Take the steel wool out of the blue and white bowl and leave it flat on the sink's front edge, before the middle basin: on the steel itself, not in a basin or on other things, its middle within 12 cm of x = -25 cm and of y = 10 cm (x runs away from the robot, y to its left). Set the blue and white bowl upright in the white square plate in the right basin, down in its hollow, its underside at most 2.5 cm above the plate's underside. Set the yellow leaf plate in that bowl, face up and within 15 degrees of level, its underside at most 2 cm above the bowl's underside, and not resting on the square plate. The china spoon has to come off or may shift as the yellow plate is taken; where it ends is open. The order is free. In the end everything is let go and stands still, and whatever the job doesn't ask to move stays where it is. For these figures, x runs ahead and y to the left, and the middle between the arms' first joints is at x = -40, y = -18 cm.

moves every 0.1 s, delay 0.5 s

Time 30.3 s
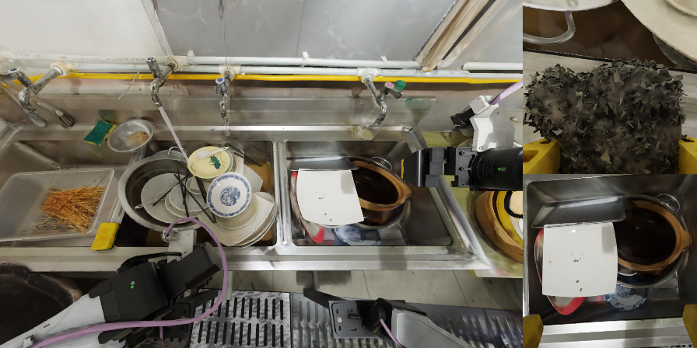C562 R580578295500587549600500500094 L451639254490596528599505515063

L491507496499500505500
L492505497499500504500
L494503498499500503500
L495502498
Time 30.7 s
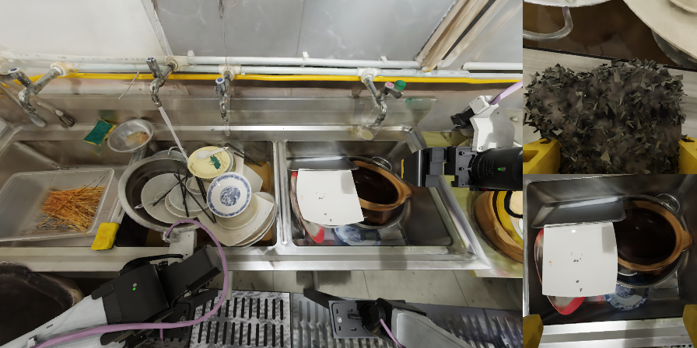C562 R580578295500587549600500500094 L452639254491596528599504516063

L497502498
L498501498
L498501499
hold
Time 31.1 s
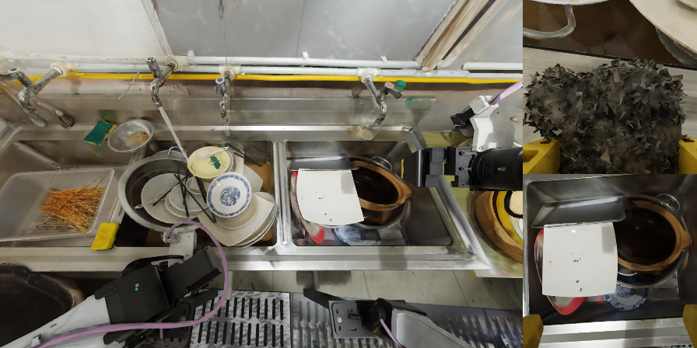C562 R580578295500587549600500500094 L451641254490595528599506516062

hold
hold
hold
hold
